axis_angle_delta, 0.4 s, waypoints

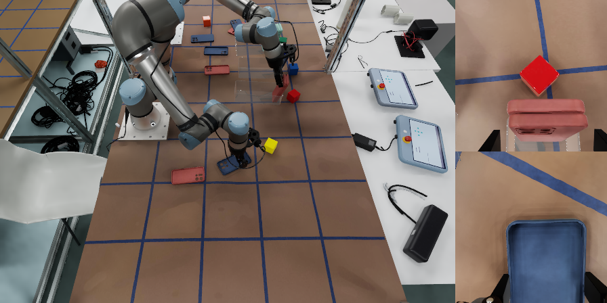R 465 -617 11, 0 1 -100, 46 -89 -1, 73. L 697 -223 132, 36 -4 -93, -9 -100 0, 88. Camera 431 -1136 1006, -1 50 -87, 100 -1 -1

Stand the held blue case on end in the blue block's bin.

right position: 0.3 3.1 9.9; rotation: -0.07 0.15 -0.99 7.4; gripper: 5.0
left position: -5.8 3.0 7.6; rotation: -0.01 0.49 0.87 14.0
